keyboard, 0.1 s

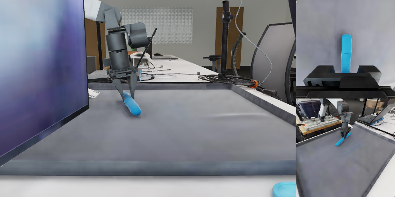R -59 161 818, 16 99 2, 96 -16 21, 22. Camera 193, 0 19 98, 100 0 0

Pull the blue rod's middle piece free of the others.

> a13 r1 s5 e2 j1 x2
